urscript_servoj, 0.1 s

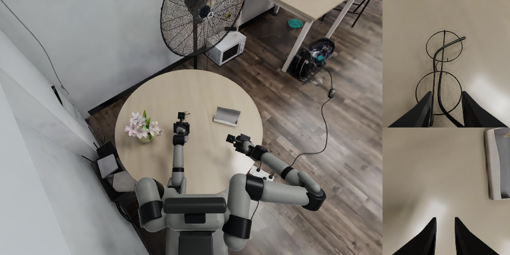R joints -10 89 -27 -134 20 23 -18, 431 -244 97, 52 32 -79, 84 -36 40, 19. L joints 9 -17 -9 -107 -24 52 -10, 590 73 55, 79 -12 -60, -13 -99 3, 31. Camera -82 -3 1201, 49 2 -87, 0 -100 -2
servoj([-0.1738, 1.5534, -0.4787, -2.3311, 0.3567, 0.4015, -0.3164]) # right
rq_move(201) # right
servoj([0.1587, -0.2920, -0.1585, -1.8721, -0.4137, 0.9125, -0.1696]) # left
rq_move(167) # left

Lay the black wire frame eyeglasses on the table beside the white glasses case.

servoj([-0.1771, 1.6816, -0.5074, -2.3142, 0.4671, 0.2130, -0.3487]) # right
rq_move(199) # right
servoj([0.1755, -0.1814, -0.1974, -1.9339, -0.3981, 0.8827, -0.2851]) # left
rq_move(180) # left
